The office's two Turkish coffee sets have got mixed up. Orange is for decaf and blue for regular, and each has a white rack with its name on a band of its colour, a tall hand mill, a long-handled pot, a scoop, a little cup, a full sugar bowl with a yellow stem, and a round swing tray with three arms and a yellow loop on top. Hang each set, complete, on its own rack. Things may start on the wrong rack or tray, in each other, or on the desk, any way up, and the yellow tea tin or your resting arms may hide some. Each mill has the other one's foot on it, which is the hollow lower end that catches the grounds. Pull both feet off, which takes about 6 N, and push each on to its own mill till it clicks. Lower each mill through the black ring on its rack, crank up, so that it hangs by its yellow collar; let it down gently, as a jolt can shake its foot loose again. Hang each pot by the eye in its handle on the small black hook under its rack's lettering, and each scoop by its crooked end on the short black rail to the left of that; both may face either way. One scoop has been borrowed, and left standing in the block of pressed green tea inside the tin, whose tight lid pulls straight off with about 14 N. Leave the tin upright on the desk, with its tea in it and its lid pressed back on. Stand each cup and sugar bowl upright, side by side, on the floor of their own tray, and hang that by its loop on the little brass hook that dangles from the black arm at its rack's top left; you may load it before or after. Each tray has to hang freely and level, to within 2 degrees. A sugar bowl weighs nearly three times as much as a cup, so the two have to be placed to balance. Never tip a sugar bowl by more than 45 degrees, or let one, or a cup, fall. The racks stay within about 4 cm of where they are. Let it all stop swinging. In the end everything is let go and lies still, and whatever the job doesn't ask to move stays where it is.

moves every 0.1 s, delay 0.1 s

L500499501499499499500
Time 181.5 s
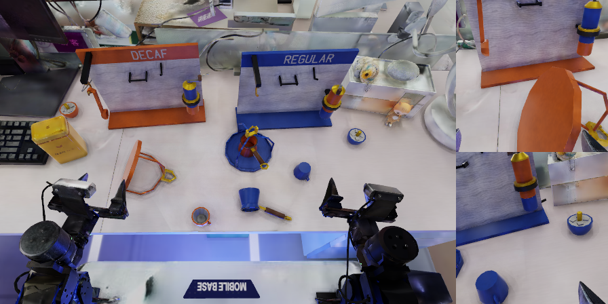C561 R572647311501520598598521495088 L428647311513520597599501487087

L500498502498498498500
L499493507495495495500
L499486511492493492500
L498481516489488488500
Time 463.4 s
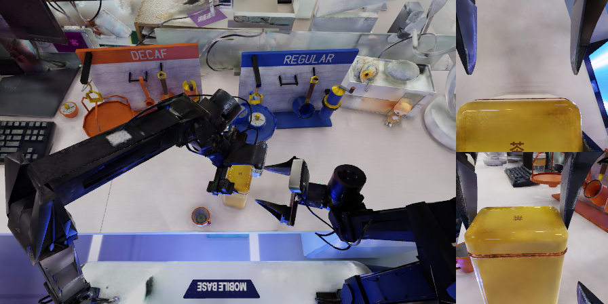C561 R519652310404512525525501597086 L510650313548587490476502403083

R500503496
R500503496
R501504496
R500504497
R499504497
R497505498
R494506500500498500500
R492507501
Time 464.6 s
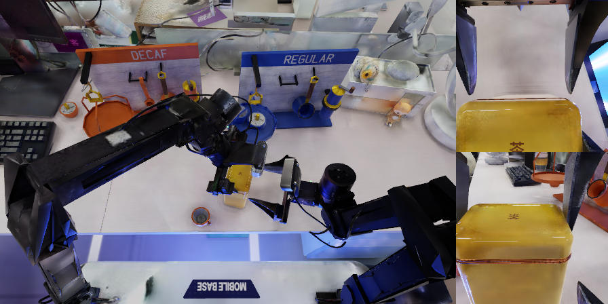C561 R515654312404512524524500597086 L510650313548587490476502403083

R491509500
R491510500
R491509500
R491509500
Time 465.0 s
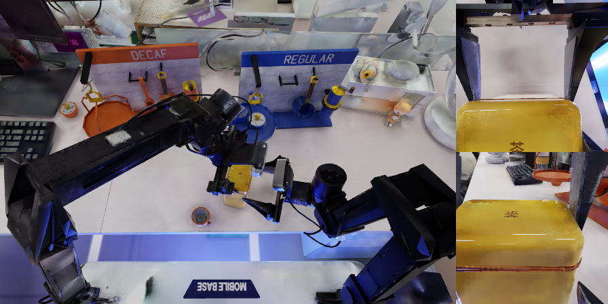C561 R511656312404512523524500597086 L510650313548587490476502403083

R492508500
R495507499
R495506499
R495507499
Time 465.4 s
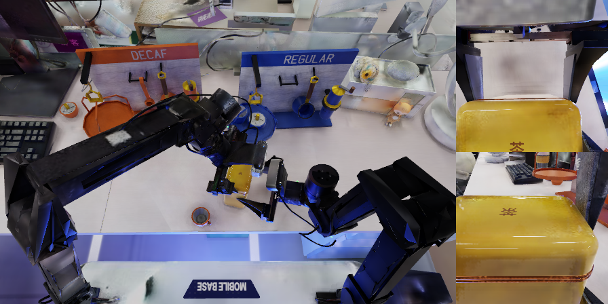C561 R508658313404512523524500597086 L510650313548587490476502403083

R495507499
R496507499
R496506499
R498505498
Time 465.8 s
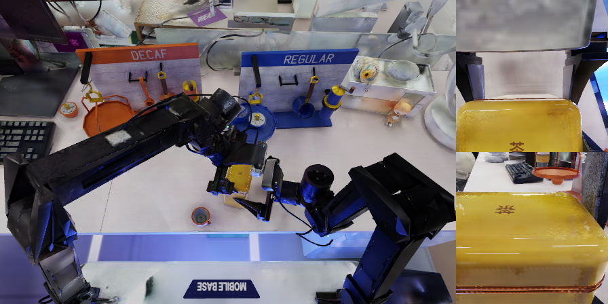C561 R506659314404512523524500597086 L509650314548587490476502403083

R500504498
R501504498498499500482
R501504497498499500482
R501504498499499500487
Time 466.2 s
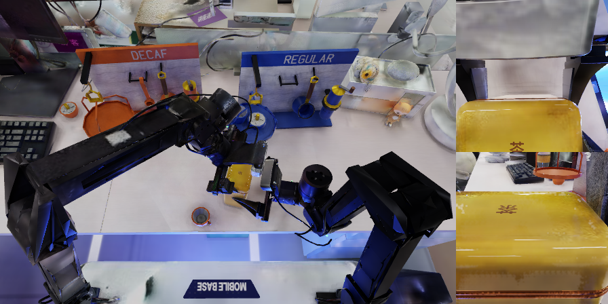C561 R506660314403512523523500597083 L510650314548587490476503403083

R501504498499500500487
R501504498498500499487
R502504498
R502504497
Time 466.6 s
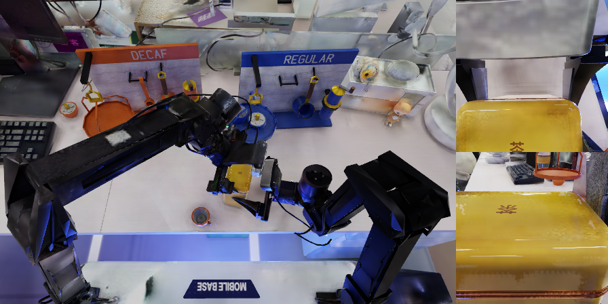C561 R506660314403511523523500597083 L509650314548587491476503403083

R502504498
R501505498
R501505498
R502504498
R501504498
R501505498
R501505498
R501504498
R501504498
R502505498
R502505498
R501504498
R501504498
R502504498
R501505498
R501505498
R501504498
R501504498
R502505498
R501504498
R501504498
R502504498
R502505498
R501506498
R501506498 L500501500
R502509497497500499490
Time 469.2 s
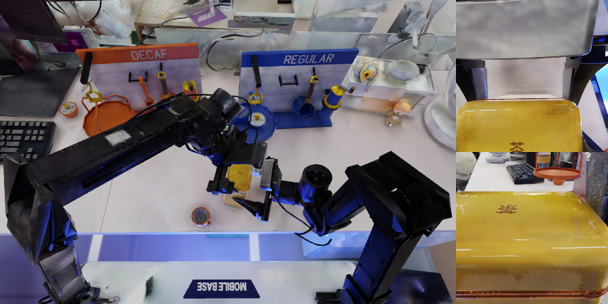C561 R506660314403511523523500597083 L509650314548587490476502403083

R503512497495500498490 L501502500
R503516496493500497490 L502499501500500498490
R503519495491500496490 L503495501501500496490
R504522494490501496490 L505490502502501494490
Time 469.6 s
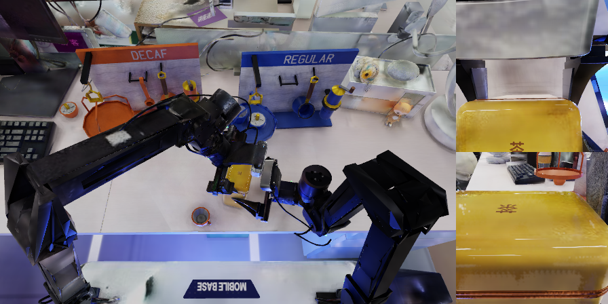C561 R506660313403511522522500597083 L509651314548587490476502403083

R505524493488501495490 L507485502503501493490
R506527492487502494490 L509481503503502491490
R506530491485502493490 L511478504504502489490
R507533491484502493490 L512474504505502487490
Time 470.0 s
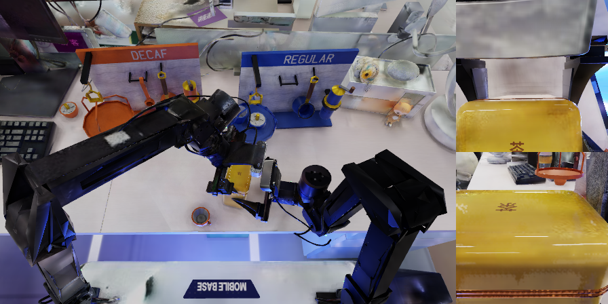C561 R505660313403511522522500598083 L509650314548587491477502403083

R508536491482503492490 L514470505505503486490
R508539489480503491490 L516466506505503484490
R509542488478503490490 L518465506506503484490
R509544488477503490490 L519468507506503485490
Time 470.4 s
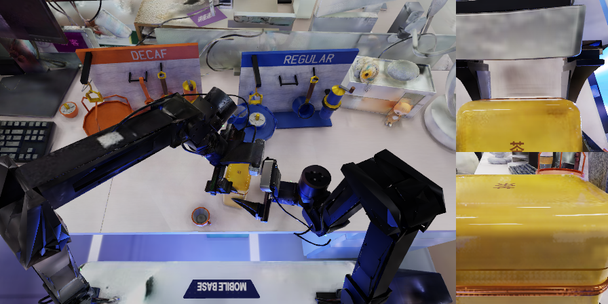C561 R505660313403511522522500598083 L509647313552585491476505403083

R509545487478503490490 L517473506505502487490
R509544487478503490490 L500498507503499501490
R509543488478503490490 L495508507501497506490
R509539489480503491490 L493510507501497508490
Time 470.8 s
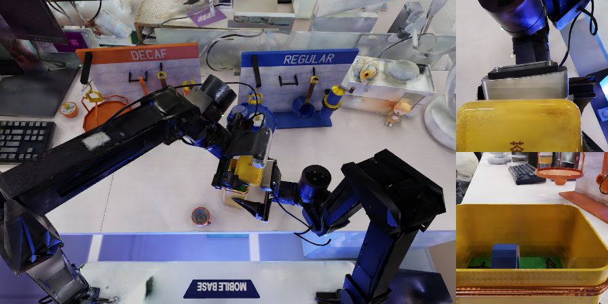C561 R505660313403511522522501598083 L515636313564576491473512404083

R508536489482503491490 L492513507500497509490
R506528491486502493490 L490514507500497510490
R505524493489502494490 L489513507500496510490
R505521494490502495490 L490512507501496509490
